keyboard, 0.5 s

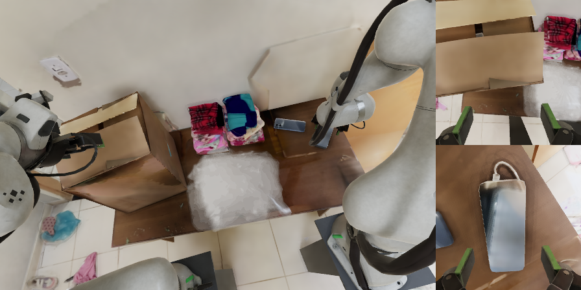R 349 952 560, 0 100 -2, 88 -1 -47, 91. L -428 427 264, -11 88 47, 97 -1 24, 90. Camera 1003, -16 86 48, 98 18 0

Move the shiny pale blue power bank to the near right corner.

R> f6 w1
